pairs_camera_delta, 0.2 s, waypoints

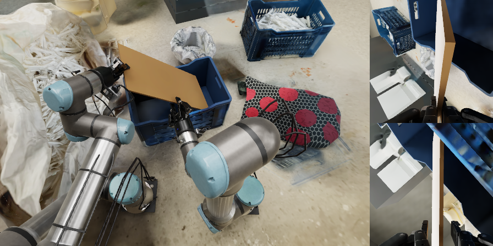R -41 -88 887, -28 -82 50, -62 56 55, 38. L -231 -214 793, 37 -48 80, -60 53 60, 8. Camera 1038, -2 -48 -88

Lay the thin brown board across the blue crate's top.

R: position x=-2 y=-7 z=+4 rotation rx=+0.9 ry=+0.0 rz=+0.0 grip=+1 | L: position x=+0 y=+0 z=+0 grip=-7
